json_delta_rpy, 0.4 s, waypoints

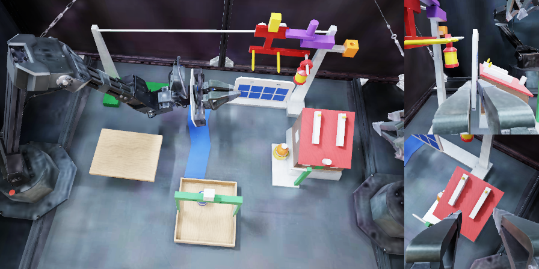R 106 -319 291, 61 41 -68, 56 -83 0, 33. L 218 -33 183, 10 -95 28, -100 -10 1, 3. Camera -230 25 838, 44 2 -90, 9 -100 2

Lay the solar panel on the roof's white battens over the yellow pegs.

{"right": {"position": {"x": -0.6, "y": -0.9, "z": 0.3}, "rotation": {"roll": -0.1, "pitch": 0.1, "yaw": -0.1}, "grip": 0.55}, "left": {"position": {"x": -46.3, "y": -44.2, "z": 50.0}, "rotation": {"roll": -1.9, "pitch": 17.6, "yaw": -0.3}, "grip": 0.00}}
